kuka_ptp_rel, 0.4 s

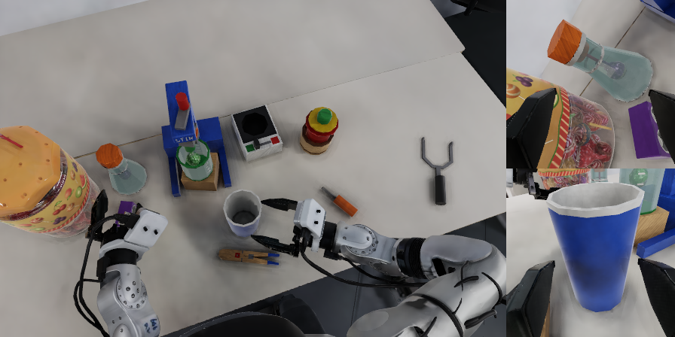R joints -32 -73 79 -7 58 -48 9, 236 -91 68, 58 80 -11, 80 -59 -8, 62. L joints -14 21 -17 -33 49 41 -25, 347 137 94, 95 -13 -27, -30 -52 -80, 68. Camera 90 -20 680, 37 -14 -92, -35 -94 0

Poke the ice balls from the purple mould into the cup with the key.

R: PTP_REL {A1 4.47, A2 -5.03, A3 0.46, A4 -0.37, A5 0.22, A6 -5.64, A7 1.65}
R: GRIP(61.6)
L: PTP_REL {A1 -23.42, A2 17.25, A3 -9.34, A4 10.72, A5 -1.75, A6 -1.42, A7 -36.82}
L: GRIP(67.6)
